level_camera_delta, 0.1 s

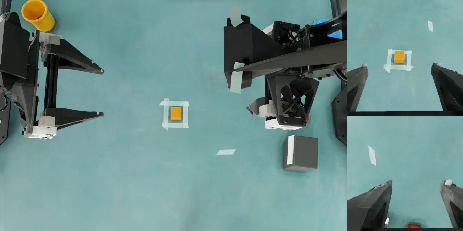R 140 464 143, -26 96 2, 3 -1 100, 48. L -121 443 136, 85 52 2, 4 -1 -100, 67. Camera 668, 1 98 21, 100 -1 0

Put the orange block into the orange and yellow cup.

R530490500500501506501 L513505501501500509500
